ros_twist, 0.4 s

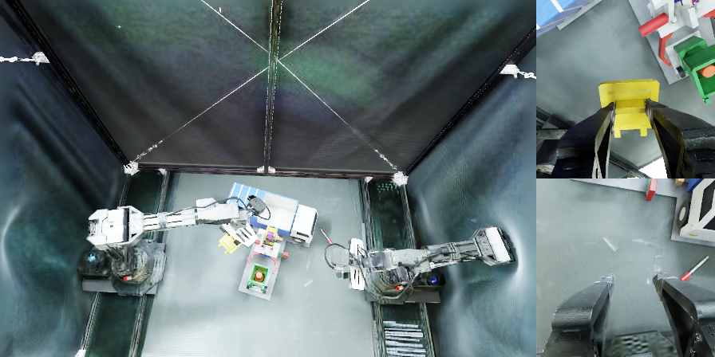R -6 -240 192, 7 50 -86, 100 -8 3, 36. L 76 102 208, -1 3 -100, -68 -74 -1, 30. Camera -218 11 1257, 44 -2 -90, 3 -100 3

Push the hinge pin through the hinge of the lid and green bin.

right_twist: {linear: {x: 0.000, y: 0.000, z: 0.000}, angular: {x: 0.00, y: 0.00, z: 0.00}}
right_gripper: {position: 0.035}
left_twist: {linear: {x: -0.085, y: -0.082, z: -0.003}, angular: {x: -0.01, y: -0.01, z: 0.48}}
left_gripper: {position: 0.000}
